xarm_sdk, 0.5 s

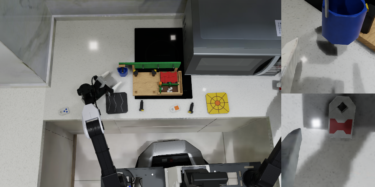R 461 -548 48, 26 -3 -96, -10 -99 0, 76. L 517 346 76, 69 -70 -17, -71 -70 2, 79. Camera 59 219 1336, 28 -1 -96, -3 -100 0
right.set_servo_cartesian([460.5, -548.5, 48.1, 179.8, -15.5, -5.8])
right.set_gripper_position(640)
left.set_servo_cartesian([517.0, 345.5, 76.0, 174.6, -80.2, -39.9])
left.set_gripper_position(667)

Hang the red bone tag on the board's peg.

right.set_servo_cartesian([460.7, -548.7, 48.2, 179.8, -15.5, -5.8])
right.set_gripper_position(647)
left.set_servo_cartesian([516.3, 344.8, 79.7, 182.5, -80.9, -48.3])
left.set_gripper_position(673)
